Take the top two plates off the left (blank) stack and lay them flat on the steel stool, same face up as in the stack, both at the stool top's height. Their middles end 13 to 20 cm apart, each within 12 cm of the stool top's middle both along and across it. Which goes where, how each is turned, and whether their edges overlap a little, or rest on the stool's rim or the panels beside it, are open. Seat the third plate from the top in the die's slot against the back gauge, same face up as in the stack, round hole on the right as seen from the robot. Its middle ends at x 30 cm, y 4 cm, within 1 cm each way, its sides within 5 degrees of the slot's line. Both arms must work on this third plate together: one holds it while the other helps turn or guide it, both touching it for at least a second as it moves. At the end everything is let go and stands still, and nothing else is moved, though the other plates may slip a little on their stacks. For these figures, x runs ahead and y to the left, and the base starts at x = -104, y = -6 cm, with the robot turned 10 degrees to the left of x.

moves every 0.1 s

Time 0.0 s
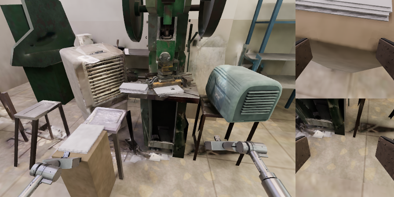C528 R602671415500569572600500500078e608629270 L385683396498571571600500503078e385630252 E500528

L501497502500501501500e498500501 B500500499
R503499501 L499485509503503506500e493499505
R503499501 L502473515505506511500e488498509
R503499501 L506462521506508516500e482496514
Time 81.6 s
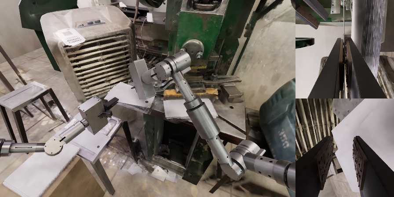C542 R482604389462564567531577444023e567613294 L464616375559501581499600499001e335587291 E500542

R511498492502502501500 L510496495500498500499
R511498492503501502500 L510496496
R511498492503501502500 L511496496
R507499495e509504500 L506497497
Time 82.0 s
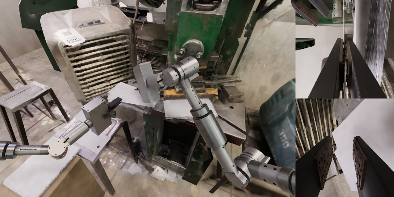C542 R486603385462561570528579446023e570617290 L468614373558501581499600499001e338590292 E500542

R507499495501501500500e509503501 L506497497500499500499
R510497494502502501500 L509497497500498500499
R511497493503502502500 L511497496
R511499492503502501500 L511497496500499500499
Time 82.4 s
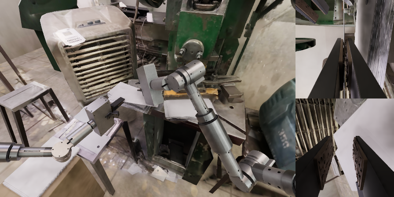C542 R490602382463558572526581448023e574619288 L471613372556501583499600499001e341593293 E500542

R512498492502502501500 L510497496500498500499
R512497493502502501500 L511496495
R511498493502502501500 L511496496500499499499
R506500495 L507498498
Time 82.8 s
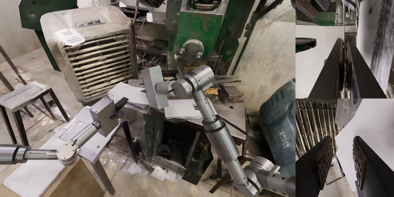C542 R495601380464555575523583450023e577622285 L476611370555501584500600499001e345597294 E500542

R508500496502501501500 L507499497
R511498494503501501500 L509498497500499500499
R512499493503502501500 L511497497500498500499
R512499493502502501500 L511497496
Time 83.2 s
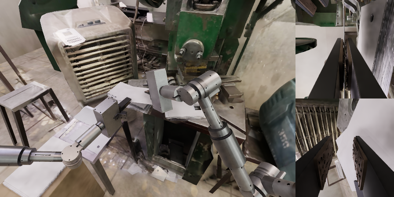C542 R499600377465552578521586453023e580625281 L479610369553501585499600500001e349599294 E500542

R512499493502501501500 L511497496500499500499
R512498493503502501500 L511497497
R512499493503502501500 L511497496500499500499
R508500496 L507498498
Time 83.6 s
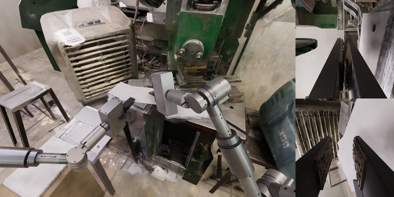C542 R504599374466548581519588456023e584627277 L483609368552501586499600500001e354602295 E500542

R508500496501501501500 L508498498500499499499
R511499495502502501500 L509498498
R513499494503502501500 L511498497500499500499
R513499494503501501500 L511498497
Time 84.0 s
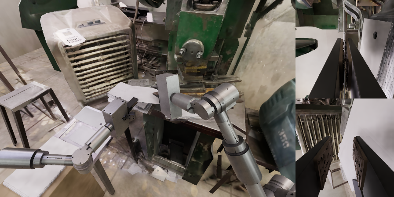C542 R509599372467545583516589458023e588629273 L487609367550500587499600500001e359605296 E500542

R513500494502502501500 L512498497500499500499
R513500494502502501500 L511498497500498500499
R512499494503501501500 L511498497
R508500496 L508498498
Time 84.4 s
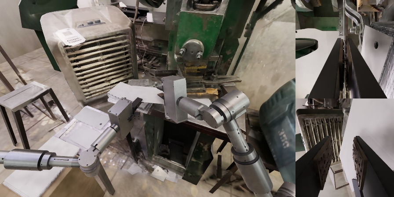C542 R514598370468541585514591461023e593630268 L492608366549501587499600500001e364608297 E500542

R509501497501501501500 L507498498500499500499
R512499496502502501500 L510499498
R513500495503502501500 L512499498500499500499
R513500494503502501500 L511498498
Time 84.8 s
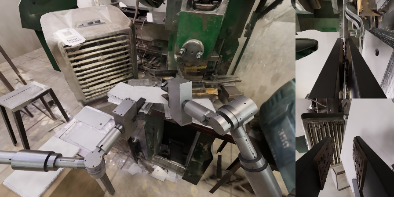C542 R519598368469538587512593464023e598631264 L496607365547501588499600500001e369610298 E500542

R514500495502502500500 L511498498500499500499
R513500495502502501500e516501492 L511498498500498500499
R513500495503502501500 L512498498
R509500496 L509498498
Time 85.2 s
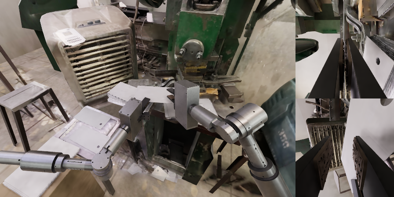C542 R524598366471534590510594467023e604632260 L500607365545501589499600500001e375612298 E500542

R510500497502501500500 L508499499500499500499
R512500496502501501500 L510499499
R514501496502501501500 L512498498500499500499
R514500496503502501500 L512499499
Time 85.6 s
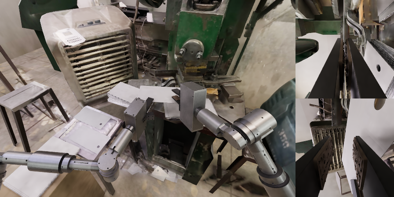C542 R529597365472531591508595470023e609632257 L504606364544501590499600500001e380613299 E500542

R514500496503502501500 L512499499500499499499
R513501496502501500500 L511499498
R513501496502502500500 L512498498500499500499
R510500496 L509498499
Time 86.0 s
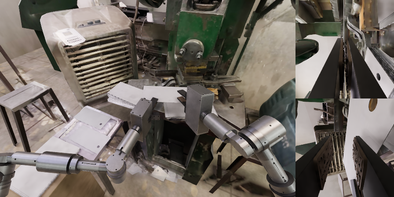C542 R535597363475527593507596474023e615631251 L509606364542501591499600500001e387614299 E500542

R511500497502501501500 L509499499500499500499
R513500497503501501500 L510500499
R514501496503502500500 L512499499500499500499
R514501496503502500500 L511499499
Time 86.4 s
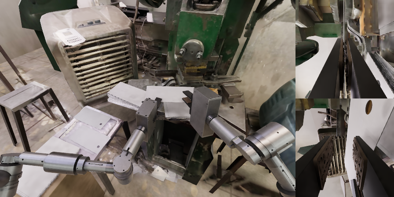C542 R540597361477523594505597478023e621630245 L513606364541501591499600499001e392615299 E500542

R514501497502501500500 L511499499500499500499
R514501497502501501500 L511499500500498500499
R514501496503502501500 L512499499
R512501497 L510499499
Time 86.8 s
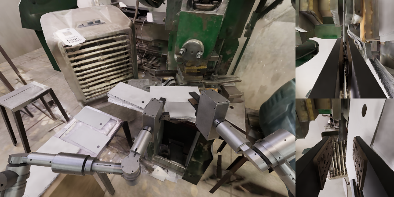C542 R546598360478519596504598481023e626627239 L518606364539501592499600499001e398615299 E500542

R511501497502501500500 L510499499500499500499
R513501497503502501500 L511499500
R514502497502502500500 L512499499501499500499
R514501497502501500500 L511499499
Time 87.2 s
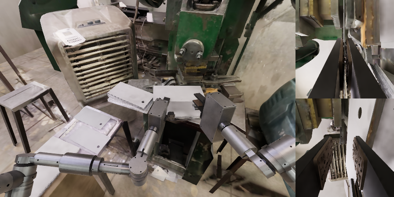C542 R551598358480516597502599484023e631625233 L522605364537500593499600500001e404615299 E500542

R514501497503501501500 L511499499500499500499
R513501497502502500500 L511499500
R512501497502502500500 L511499500500499500499
R511501498 L509499500
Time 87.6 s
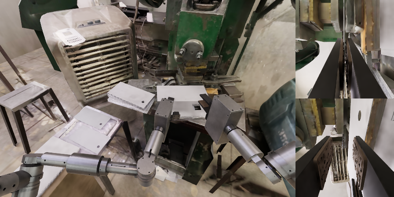C542 R556598357482512598501599488023e634622228 L526605364536501593499600500001e409615299 E500542

R508501498501501500500 L507500499
R506503499502501500500 L505500499500499500499
R505506499503501500500 L505500500
R504507499 L505499500
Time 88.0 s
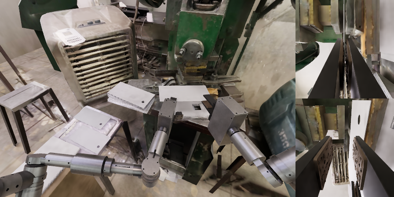C542 R559598357484508598501600492023e636620223 L528605364535501594499600500001e412615298 E500542

R504506499502501500500 L504499500
R504505499 L503500500
R503505499502501500500 L503500500
R503504500 L503500500500499500499
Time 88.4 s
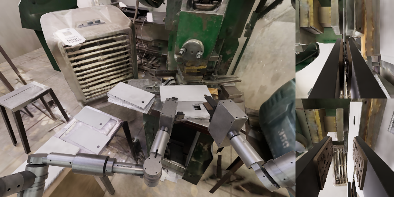C542 R561600357485505599500600495023e634619218 L530605364534501594499600500001e414615298 E500542

R502504500 L503500499
R502504500501500501500 L503499499
R503504499502501501500 L503499500
R503504499 L503500500
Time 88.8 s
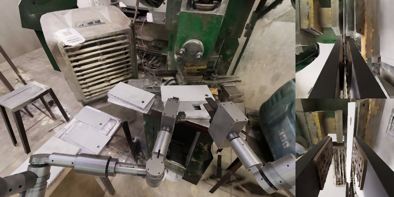C542 R562602356486503599500600497023e633618215 L531605364534501594499600500001e415614298 E500542

R502504500 L502500500
R502503500501500500500e488498486 L502500500
R502503499502500500500e483498482 L503500500
R502505499 L503500499
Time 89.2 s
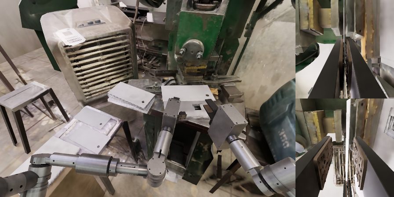C542 R562604356486502599499600498023e629617209 L532605364534501594499600500001e416614298 E500542

R503504500501501500500 L503499499
R503503500e482498485 L502500500500499500499
R502503499501501500500e481498485 L502500500
R501502499
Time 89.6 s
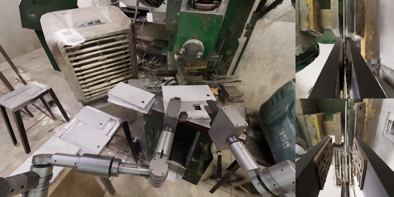C542 R564605356487500599500600500023e624616205 L533605364533501594499600500001e418614298 E500542

hold
hold
hold
R499500506
R498500512 L500500499
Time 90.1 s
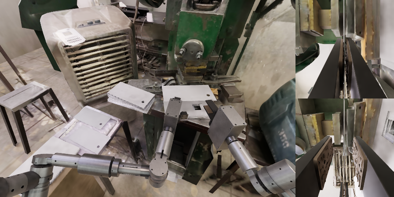C542 R563605357487500599499600499023e623617206 L533605364533501594499600500001e418614298 E500542

R497500514
R497500514 L500500499
R497500514e496508514 L500500498500499500499
R497500512e496506511
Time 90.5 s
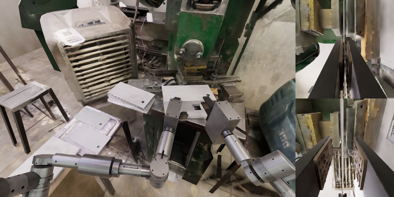C542 R562605363487501599500600499023e623621213 L533605363532501595499600500001e418614298 E500542

R499500506500500501478
R499499501500499500478
hold
Re497500498
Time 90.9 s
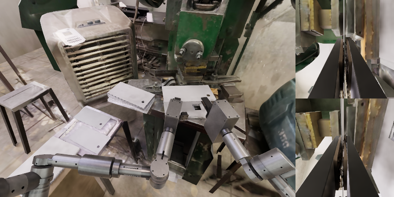C542 R561605364486501599499600499002e624622215 L533605363532501595499600500001e418614297 E500542

Re496500497
hold
R500501505 L500500504
R500501510 L500500509
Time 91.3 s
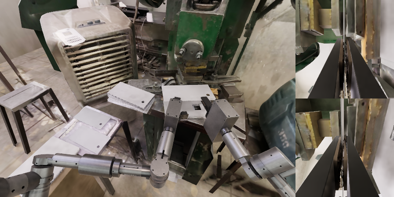C542 R561605365486500599499600499002e623622216 L533605364532501595499600500001e418614298 E500542

R499500511 L499500511
R499500511 L499500512
R500500511 L499501512e499494509
R499500511 L500500511e499494509
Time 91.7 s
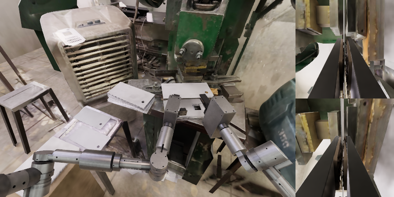C542 R561605370486501599499600499002e624624222 L532605369532501595499600500001e418612300 E500542

R499500511 L500499511
R499500512 L499501511
R499500512 L499501512
R500500511 L499500511
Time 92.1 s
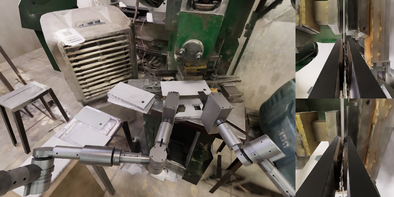C542 R561605375486501599499600499002e624626228 L532605374531501595499600500001e417611302 E500542

R500500511 L499500511
R499500511 L500500511
R499501511 L500500511
R499501511 L499500511
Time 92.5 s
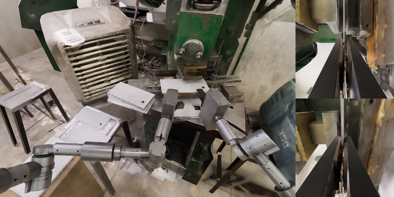C542 R560606380486501599499600499002e624627233 L532606379531501595499600500001e417610304 E500542

R499500511 L499500511
R499500511 L499500512
R500500511 L500500511
R500500511 L500500511
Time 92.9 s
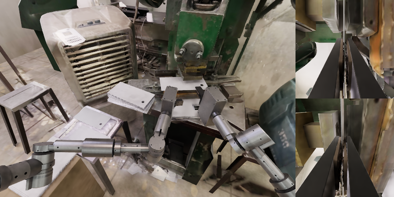C542 R560606385486501599499600499002e624628238 L531606383531501595499600500001e417609306 E500542

R499501511 L500500511
R499501511 L499501511
R499500507 L499500506
R500500502500500500517
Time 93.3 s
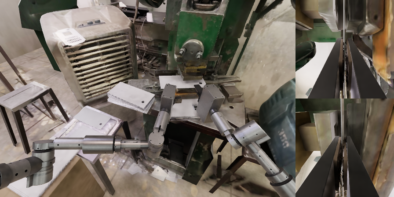C542 R560606388486501599499600499007e624628242 L531606387531501595499600500001e417608307 E500542

R500500500500500500517
R500500500500500500506
hold
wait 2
R500500496 L500501504
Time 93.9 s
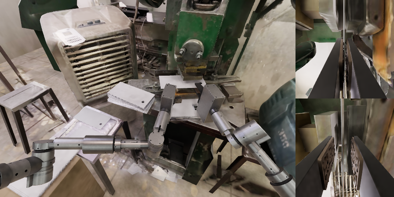C542 R560606388486500599499600499018e624628242 L531606387531501595499600500001e417608307 E500542

R500501492 L500501508
R500501491 L500501509
R500500492 L500501507
R500500494 L499500506
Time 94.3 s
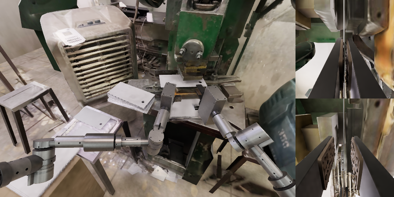C542 R561606386487501599500600499018e624628239 L531606390532501595499600500001e417607308 E500542

R501500494 L499500506
R500500494 L499501505
R500500495 L500501505
R500500495 L500501505
